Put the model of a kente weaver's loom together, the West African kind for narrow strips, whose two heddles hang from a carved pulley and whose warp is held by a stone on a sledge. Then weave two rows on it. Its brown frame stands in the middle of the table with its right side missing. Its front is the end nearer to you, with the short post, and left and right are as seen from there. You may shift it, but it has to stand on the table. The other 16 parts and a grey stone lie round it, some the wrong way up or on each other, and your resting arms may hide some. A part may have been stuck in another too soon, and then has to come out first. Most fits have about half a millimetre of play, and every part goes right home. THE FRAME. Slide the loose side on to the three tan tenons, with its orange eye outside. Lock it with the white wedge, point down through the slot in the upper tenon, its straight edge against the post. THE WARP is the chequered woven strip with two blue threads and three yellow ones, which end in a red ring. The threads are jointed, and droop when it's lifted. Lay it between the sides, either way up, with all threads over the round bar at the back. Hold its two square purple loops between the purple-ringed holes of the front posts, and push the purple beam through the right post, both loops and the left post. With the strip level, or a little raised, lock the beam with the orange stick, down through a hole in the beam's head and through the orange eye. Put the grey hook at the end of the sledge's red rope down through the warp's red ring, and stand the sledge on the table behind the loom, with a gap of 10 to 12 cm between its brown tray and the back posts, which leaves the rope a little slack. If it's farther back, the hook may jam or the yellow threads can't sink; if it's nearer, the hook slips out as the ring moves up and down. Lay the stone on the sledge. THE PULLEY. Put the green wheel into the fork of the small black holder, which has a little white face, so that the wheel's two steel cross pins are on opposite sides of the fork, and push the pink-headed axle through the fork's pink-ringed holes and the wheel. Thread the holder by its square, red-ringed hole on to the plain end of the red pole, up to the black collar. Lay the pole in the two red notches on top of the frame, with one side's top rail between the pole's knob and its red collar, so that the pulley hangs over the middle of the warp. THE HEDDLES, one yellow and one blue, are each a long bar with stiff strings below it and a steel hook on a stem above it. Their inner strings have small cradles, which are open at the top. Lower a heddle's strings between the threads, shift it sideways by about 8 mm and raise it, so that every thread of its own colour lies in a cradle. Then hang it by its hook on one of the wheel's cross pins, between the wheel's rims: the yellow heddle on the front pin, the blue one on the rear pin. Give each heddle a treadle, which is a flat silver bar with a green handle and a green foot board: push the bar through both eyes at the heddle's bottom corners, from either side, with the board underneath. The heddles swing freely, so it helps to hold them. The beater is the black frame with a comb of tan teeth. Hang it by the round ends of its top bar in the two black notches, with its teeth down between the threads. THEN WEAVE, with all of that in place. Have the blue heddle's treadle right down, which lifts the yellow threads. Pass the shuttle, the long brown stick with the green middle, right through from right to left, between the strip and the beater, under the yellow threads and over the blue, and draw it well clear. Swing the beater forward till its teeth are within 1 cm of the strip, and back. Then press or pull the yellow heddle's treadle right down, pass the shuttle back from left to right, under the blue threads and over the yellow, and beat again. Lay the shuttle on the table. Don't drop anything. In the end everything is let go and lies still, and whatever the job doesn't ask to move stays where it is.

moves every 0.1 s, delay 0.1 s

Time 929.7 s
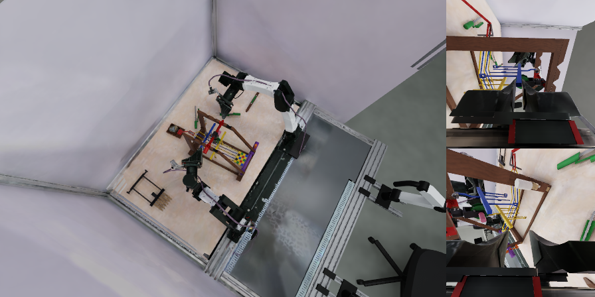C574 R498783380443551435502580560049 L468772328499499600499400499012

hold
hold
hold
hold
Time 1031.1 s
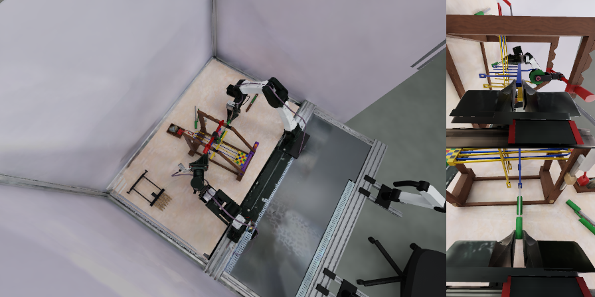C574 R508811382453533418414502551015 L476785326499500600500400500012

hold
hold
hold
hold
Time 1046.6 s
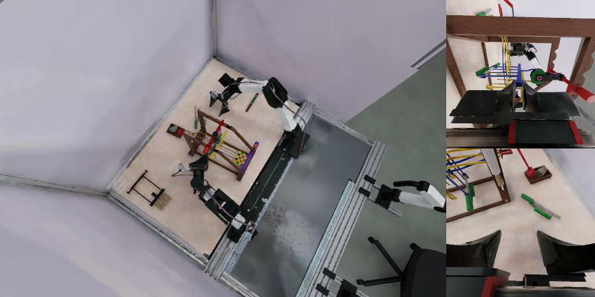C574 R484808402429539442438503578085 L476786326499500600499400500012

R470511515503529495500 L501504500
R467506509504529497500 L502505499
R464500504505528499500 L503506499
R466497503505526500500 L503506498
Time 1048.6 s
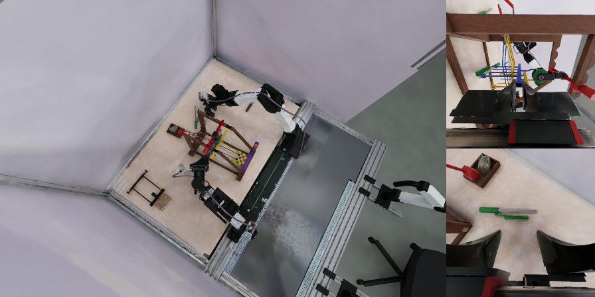C574 R467816407415553492492502600085 L476788326499499600500400499012

R490494500502502504500 L502503500
R490494500502502504500 L502503500
R490494500502502504500 L502503499
R490494499502502504500 L502503499
R490494500502502504500 L501502500
R491494499502502504500
R492494500502502504500
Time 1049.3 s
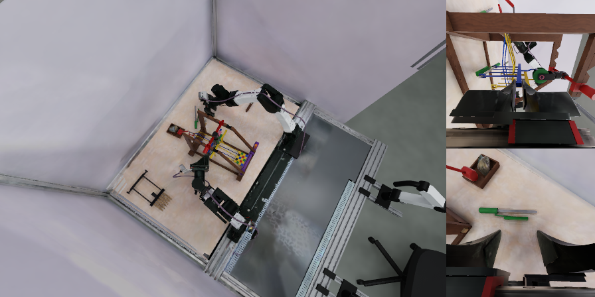C574 R467816407415552492492502600085 L477788326499499600500400499012

R492494499502502504500
R493495499502502503500
R493496498501501503500
R494496498501501503500
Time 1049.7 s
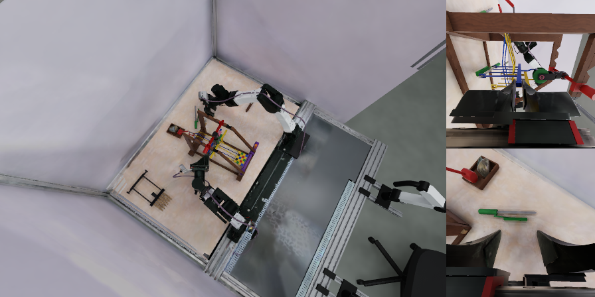C574 R467815407415552493493501600085 L477788326499499600500400499012

R494496498501501503500
R494496499501501503500
R494496498501501503500
R494496498
R494496499501501503500
R494496498
R494496498
R491500497 L500501500499500500526
R487505495 L500501500499500500526
R485508493 L500501500499500500524
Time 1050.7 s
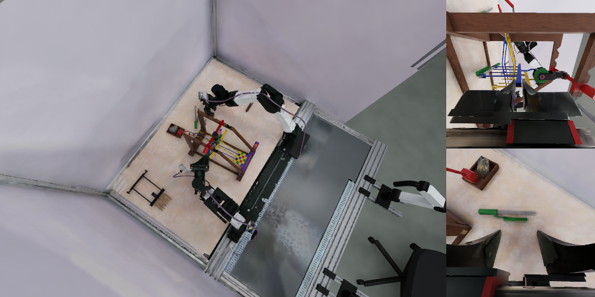C574 R466816407414551493493501600085 L477788326499499600501400499024

R484507493501501503500
R485503494501502503500
R487497497502502504500
R487496499502502504500
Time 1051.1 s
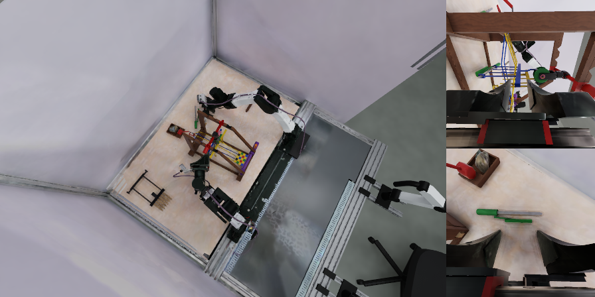C574 R464820405415553492492502600085 L477788326499500600502400500037

R487497499502502504500
R487500498502502504500
R487501496502502503500
R489499496501501503500 L499498499
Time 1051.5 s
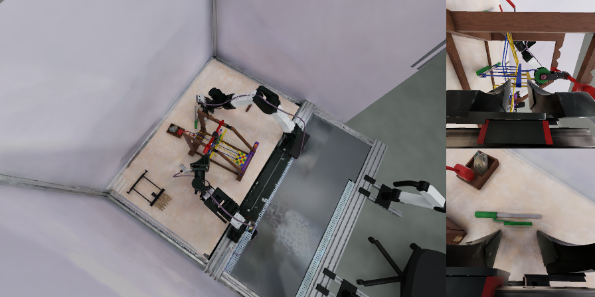C574 R462821405415552493492501600085 L477789326499501600501400501037

R491499497501501503500 L499497499
R494499498 L499497499
R495499498 L500497499
R495499498 L500497499
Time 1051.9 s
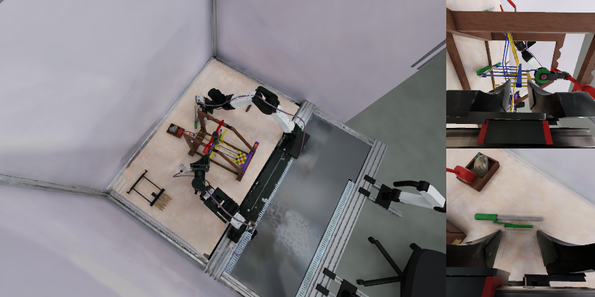C574 R461821404414551493492501600085 L477789326499501600500400501037

R495499498 L500497499
R495499498 L500497499
R495499498 L499497499
R495499498 L499497499
R495499498 L500497499
R496499498 L501497500
R497499498 L501497500
L500497500
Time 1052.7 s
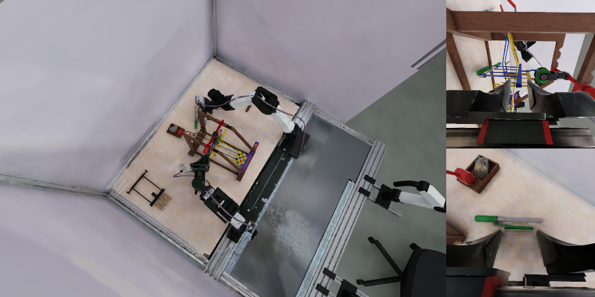C574 R460821404413550494493500600085 L477789326499501600500400501037

L500497499
L500497499
L500497499
L500497499
L500497499
L500497500
L500497500
L500497500
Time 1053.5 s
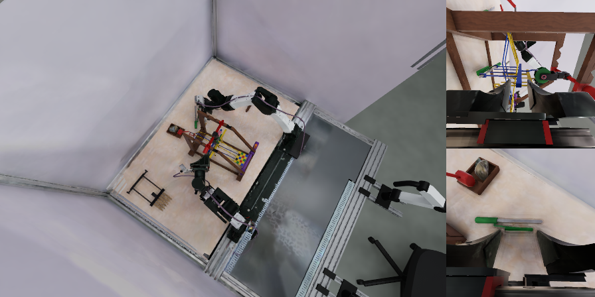C574 R460820404413549494493500600085 L477789326499501600500400501037

L500498500
L500498500
L500498500
L500498500
R500502499500500499490 L500498500
R498503499500500499490 L500498500
R496503499500500499493 L500498500
R495504499
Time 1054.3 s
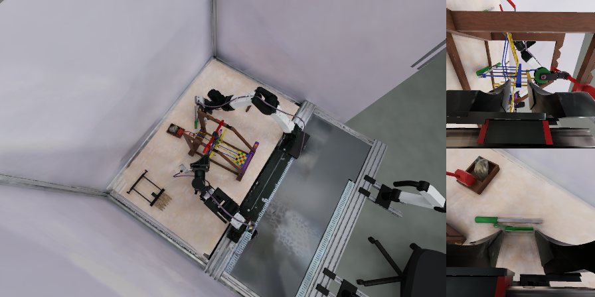C574 R460821404413549494493500600076 L477789326499501600500400501037

R495503500
R496503500
R497503500
R498503500
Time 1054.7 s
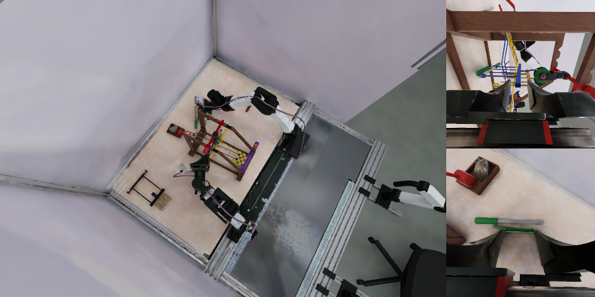C574 R459821404413549495494500600076 L477789326499501600501400501037

R498503500
R498503500
R498503500
R498503500
R498503500
R500503500
R501503500
R502503500
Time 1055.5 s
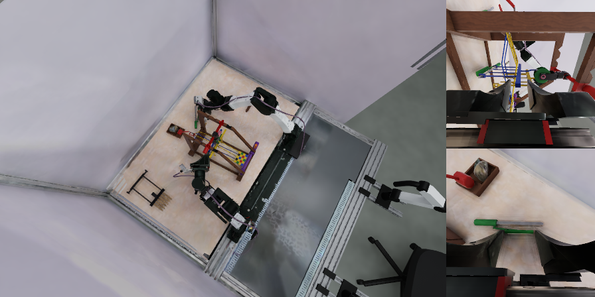C574 R458821404413549495494500600076 L477789326499501600501400501037

R502503500
R502503500
R502503500
R502503500
R502503499
R502503499
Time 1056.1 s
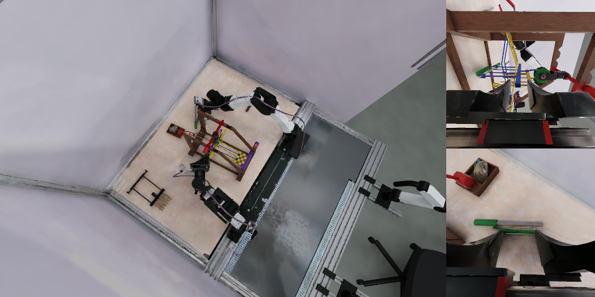C574 R458821404413549495494500600076 L477789326499501600501400501037

R502503499
R502502499
R502503500
R502503500
R502503500
R502502500
R502503500
R502502499500500499478
R502503499500500499478
R502502499499500499484
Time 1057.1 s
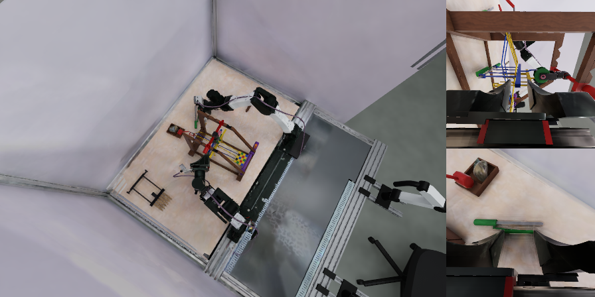C574 R458821404413549495494500600067 L477789326499501600501400501037

R502502499499500499491
R502502499499500499491
R502503499500500499491
R502502499
R502502499
R502503499
R502502499
R502502499
R502502499
R502503499
R502502499
R502502499
R502502499
R502502499
R502502499
R502502499
R502502499
R502502499
R502502499
R502502499
R502502499
R502502499
R502502499
R502502499
R501502499
R502502499
R502502499
R502502499
R502502499
R502502499
R505493501
R508484503
R511476505
R512467508
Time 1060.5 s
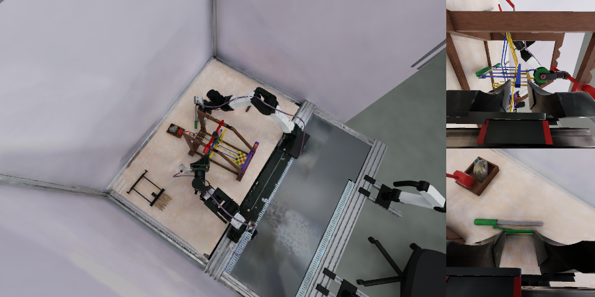C574 R459821404414550495494500600063 L477789326499501600501400501037

R508467510
R502468511501501504490
R496468510501500507490
R494468511502500508490
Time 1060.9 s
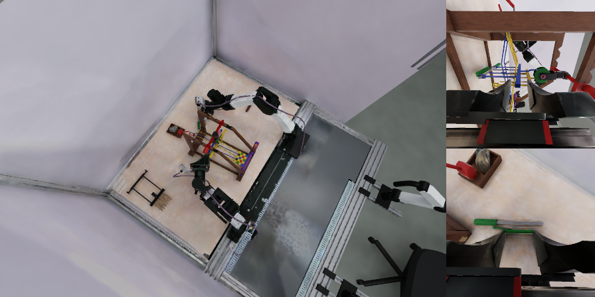C574 R463821402417556493493502600063 L477789326499501600501400501037

R493467511502500509490
R493468511502501509490
R493467511502501509490
R493467511502501509490
R492467512502501509490
R492467512502501509490
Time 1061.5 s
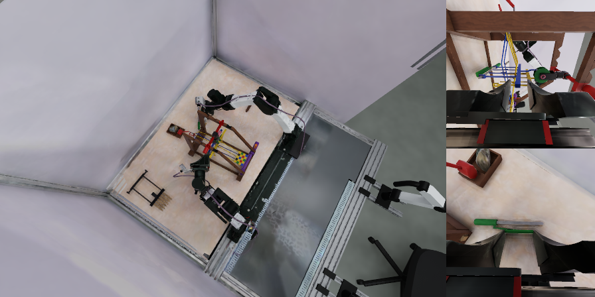C574 R463821402417556493493502600063 L477789326499501600501400501037

R492467512502501509490
R492467512502501509490
R492467512502501509490
R492468511502501509490
R492469509502500508490
R491475505501499507490
R492483502501499506490
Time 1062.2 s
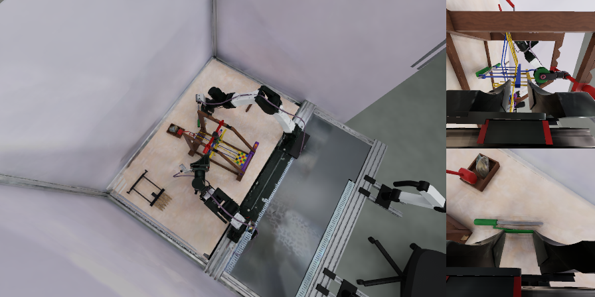C574 R463817405416554494494501600063 L477789326499501600501400501037

R492487501501499505490
R492487502501499505490
R492487502501499505490
R492487502501499505490
R492487502501499505490
R492487502501499505490
R492487502501499505490
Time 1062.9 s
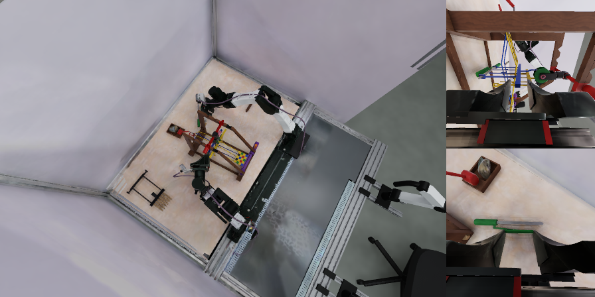C574 R463816404416553494493501600063 L477789326499501600501400501037

R492488503501500505490
R493488503501500504490
R493489503501500504490
R494490503501500504490
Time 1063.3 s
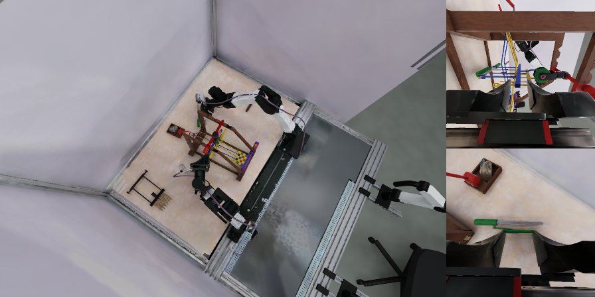C574 R463816404415552493493501600063 L477789326499501600501400501037

R494490503501501504490
R500479512501501504490 L498500493
R507469520501500503490 L496501487
R513460527501500503490 L495501481
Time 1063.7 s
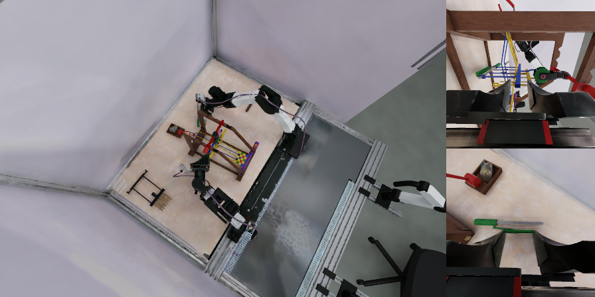C574 R463814405415552493493501600063 L477789326499500600501400500037

R510465522502500503490 L496501483
R511463517502498503490 L499502481
R512466512502496503490 L501503479
R515466510501495502490 L500504475
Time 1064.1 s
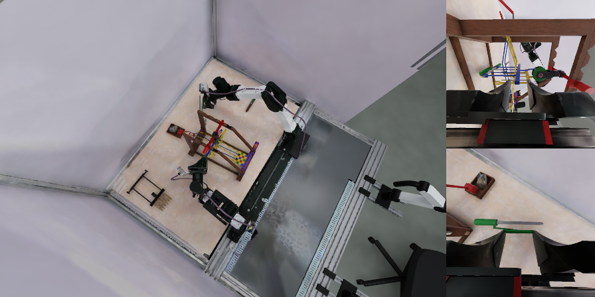C574 R467804414413548496495500600063 L474788322498500600502400500037

R516458509501494504490 L499502473
R518453511502494506490 L501499474
R518451509502494507490 L502497475500501500500
R517452504503493507490 L503492475500501502500
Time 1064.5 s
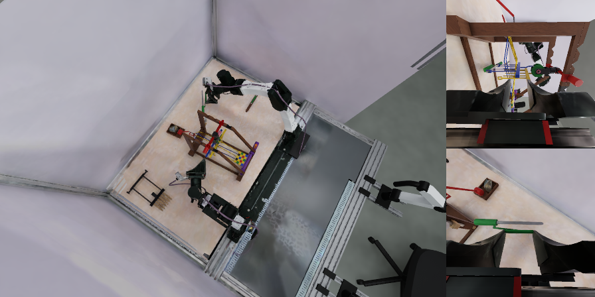C574 R473792418411545493492500600063 L472787315498499600502400499037

R516454500502492507490 L504490475500500502500
R516456498502491506490 L504488475499500502500
R511470497501493504490 L505495482
R514462498502492506490 L505490479497499501500
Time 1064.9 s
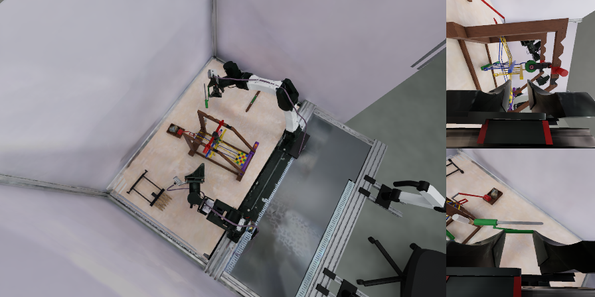C574 R478778420408537489487496599063 L471780308497496600508400496037

R518453496502491507490 L506485475497497502500
R523441494502490509490 L507472471497496505500
R524428492503490511490 L507463471497495507500
R524426485503489512490 L509463477497495506500
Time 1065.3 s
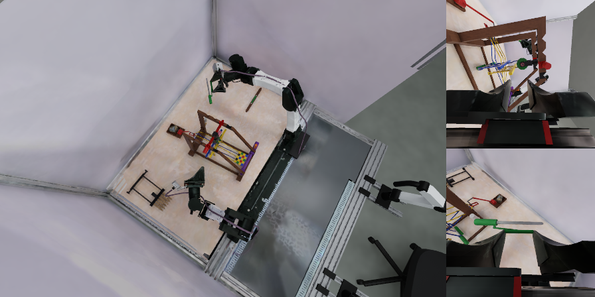C574 R483764420406531484481494598063 L472769301494494600518402495037

R522430479502488511490 L507464482496495504500
R522437477501488510490 L504462489496494504500
R521440478500489509490 L503459493496494504500
R521442477500489508490 L503459496497493504500
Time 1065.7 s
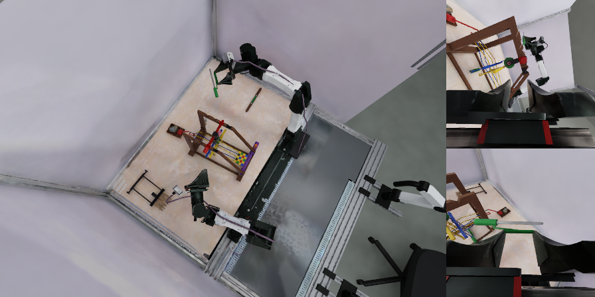C574 R490740416404517476474485595063 L476751295492491599532405494037

R521442475500490508490 L501460496497492504500
R519445467499490508490 L501462499497490503500
R517450461498490508490 L502463502497490503500
R512454453498490508490 L507467507497489504500
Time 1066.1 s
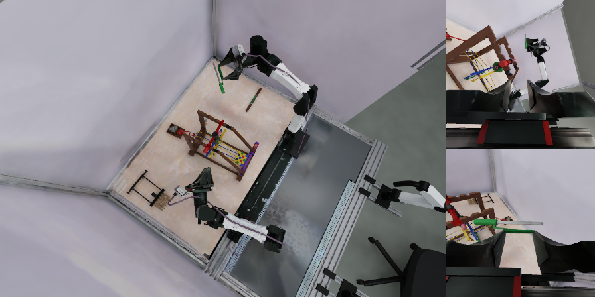C574 R497720409405507468468477592063 L480732294489489599544410495037

R508455449499490508490 L512472511497490505500
R502462447499490508490 L514482515497489504500
R498469450499491508490 L513489516497489503500
R497477460499494506490 L508496516496488502500
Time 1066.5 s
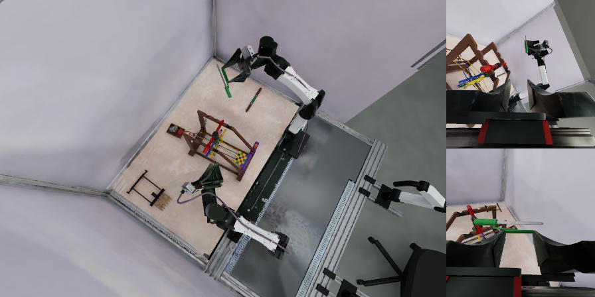C574 R502705394409498459461472588063 L490718297487485598554416494037

R492488463498496505490 L508498518496487503500
R488498464497496504490 L510497520496486505500
R484505469497498503490 L510498519496487505500
R481507470497499503490 L509498520496485506500
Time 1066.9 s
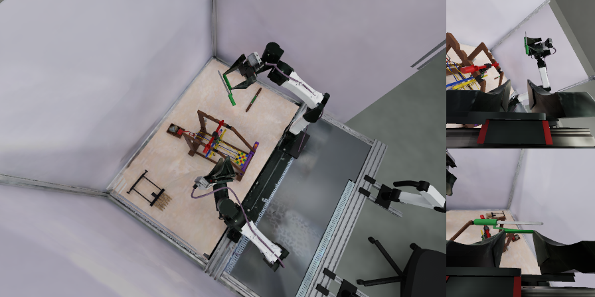C574 R504697379414491450456466583063 L501712302487482597559420493037

R479507469498500504490 L507497521496484507500
R479509471498500504490 L506498520496484507500
R479509468498500504490 L496502515495485506500
R479508471498501505490 L483509510494485504500
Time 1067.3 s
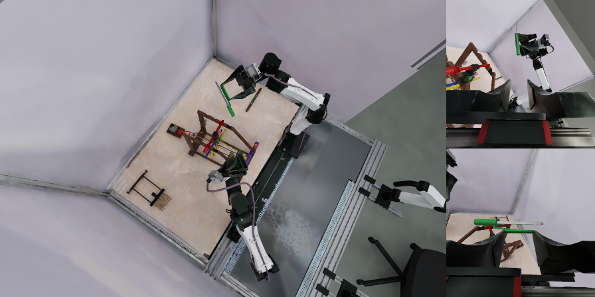C574 R502698366418487445452463580063 L512707306485479597564424493037

R479508472498501504490 L478514508493487502500
R482507483498503503490 L483514507494492501500
R483507488499504502490 L488512507495495501500
R484508491499504502490 L491511507495496501500
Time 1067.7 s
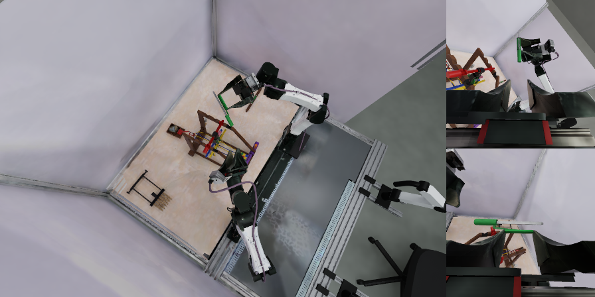C574 R499698357421483441451461578063 L509707307477480595566425500037

R484508488499503502490 L491511507495496501500
R484509489499503501490 L491511507495496501500
R484509492499503501490 L492511507495497501500
R485509494499503501490 L492511507495497501500
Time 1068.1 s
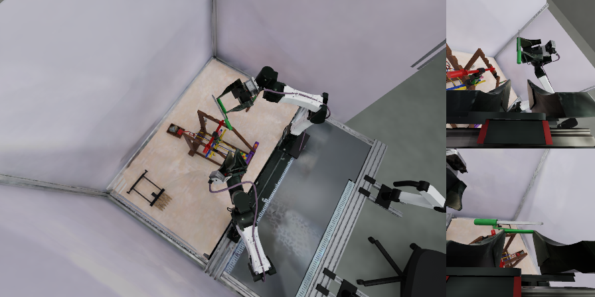C574 R499698352422480440451459577063 L509707307476480595566425501037

R484511494499503500490 L493510506496498500500
R484511493499503500490 L494508504497498500500
R485511493499503500490 L495506503497498500500
R485512496499503499490 L495506503497498500500
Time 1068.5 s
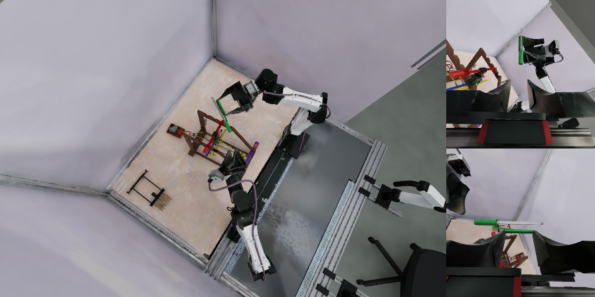C574 R498697349423479440451458577063 L508708308476482595566425502037

R485512499499504498490 L495506503497498500500
R486511501499504498490 L495505503498498501500
R486511501499504498490 L495505503
R486511501499504498490 L495505503
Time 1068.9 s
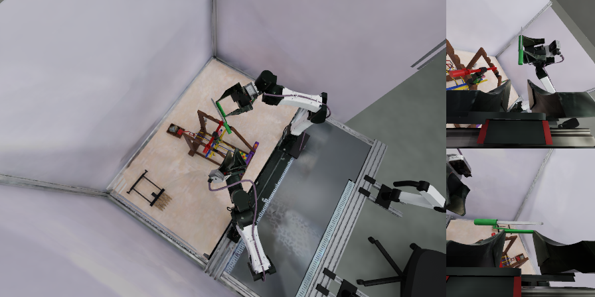C574 R498698348423478439452457576063 L508708308476482595566425503037

R486511501499504498490 L495505503
R486511501499503497490 L495505503
R487512501499503497490 L495505503
R487512501499503497490 L496505503
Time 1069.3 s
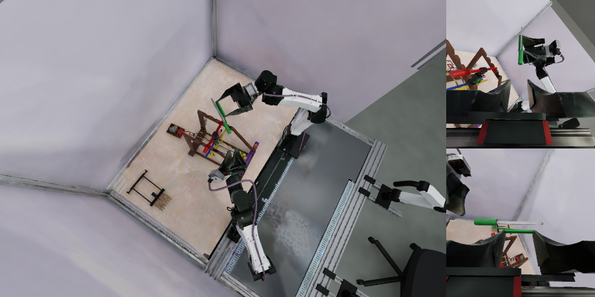C574 R498698348423478440452457577063 L508708308476482595566425503037

R487512501498503497490 L496504503
R487512501498503497490 L498504503
R487512501498503497490 L498503502
R487512501499503497490 L499502501
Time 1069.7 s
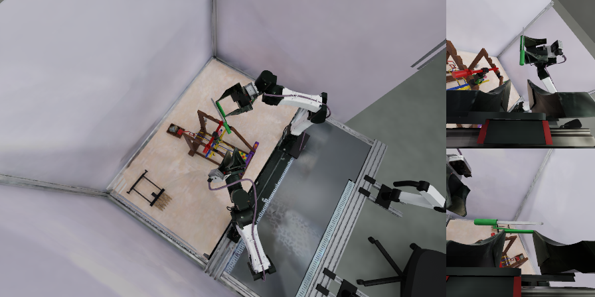C574 R498698348423478440452457577063 L507709308475483595567426505037

R487512501499503497490 L499502501
R487512501499503497490 L499502501
R487512502499503497490 L499502501
R488512501499502497490 L500502501
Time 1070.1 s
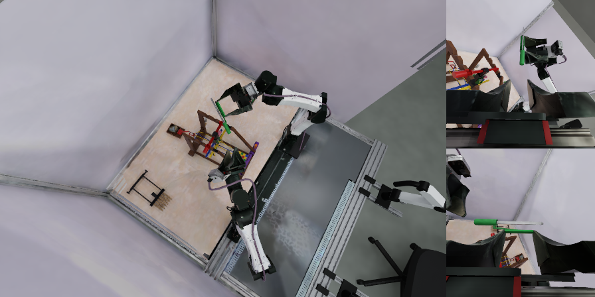C574 R497698348423478440453457577063 L507709308475483595567426505037

R488512501499502497490 L500502501
R488512501499502497490 L500502501
R488512501499502497490 L500502501
R488512501499502497490 L500502501
R488512501499502497490 L500502501
R489512501499502497490 L500502501
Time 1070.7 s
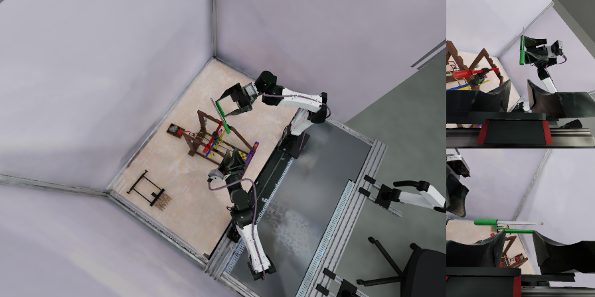C574 R497698348422478441453457577063 L507709308474483595567426505037

R490511502499502497490 L500502501
R492508502 L500502501
R495504501 L500502501
R497503501
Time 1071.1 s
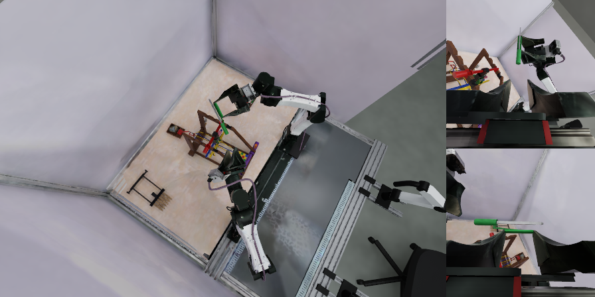C574 R495700348421479442454459579063 L507709308474483595567426505037

R497503500
R497503500
R497503500
R497503500
R497503500
R498503500
R498502500
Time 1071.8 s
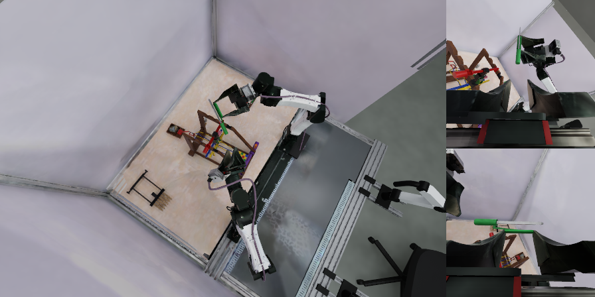C574 R495700349421479443454459579063 L507709308474483595567426505037

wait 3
L497500511
L494499522500501500500
L491498531
L491492534502502501500
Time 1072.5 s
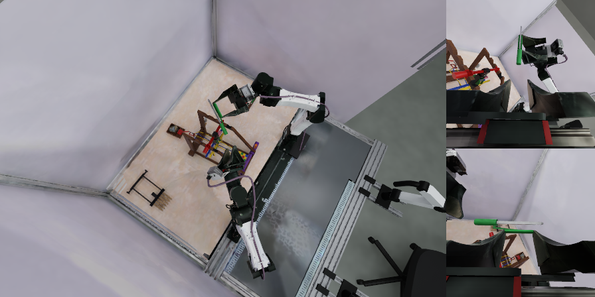C574 R494701349421479443454459579063 L506712312474486596566425507037

L493482528505502502500
L496472520508502503500
L500465512510503504500
L502466505510503504500
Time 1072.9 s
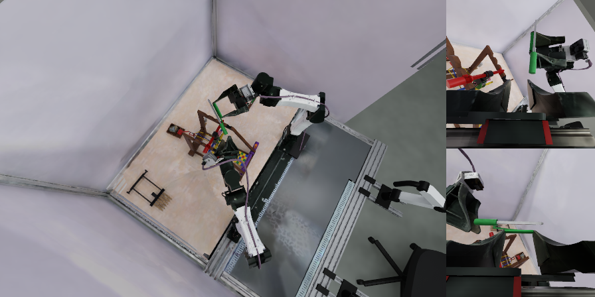C574 R494701349421479443454459579063 L501717324474492596564424511037

L502471505508503503500
L502475505507502503500
L501476506506502502500
L501476506506502502500
